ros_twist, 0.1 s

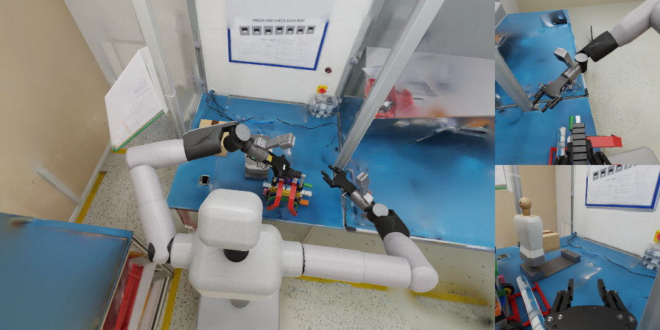R 423 -350 154, 71 70 -3, 70 -71 2, 38. L 323 -169 283, -10 -77 -63, -99 15 -3, 22. Camera -199 -34 1173, 52 3 -85, 7 -100 1

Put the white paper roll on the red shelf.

right_twist: {linear: {x: -0.022, y: -0.033, z: 0.027}, angular: {x: 0.12, y: -0.07, z: -0.22}}
right_gripper: {position: 0.038}
left_twist: {linear: {x: 0.000, y: 0.000, z: 0.000}, angular: {x: 0.00, y: 0.00, z: 0.00}}
left_gripper: {position: 0.000}
